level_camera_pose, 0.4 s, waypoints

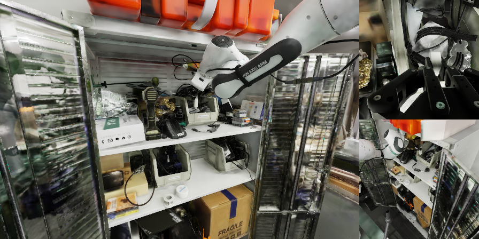R 89 46 795, -15 59 80, 98 -2 21, 16. Camera 545, 0 21 98, 100 0 0
R522511449485559580598498521016

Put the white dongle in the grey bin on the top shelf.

R520515455486559579598497520000
